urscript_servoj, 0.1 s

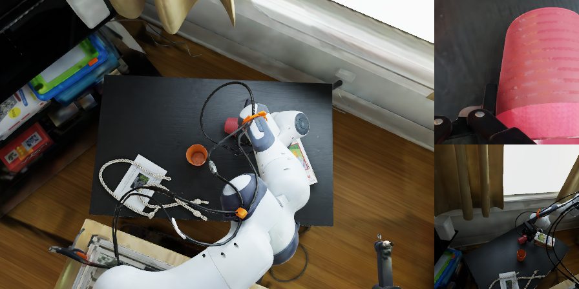R joints -36 88 28 -77 -2 146 58, 598 -17 40, -2 54 -84, 100 6 1, 73. Camera 244 -82 1485, 18 8 -98, 35 -94 -2
servoj([-0.6210, 1.5304, 0.4908, -1.3370, -0.0302, 2.5412, 1.0070])
rq_move(44)

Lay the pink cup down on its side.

servoj([-0.5965, 1.5465, 0.4871, -1.3155, 0.0128, 2.5083, 0.9685])
rq_move(160)
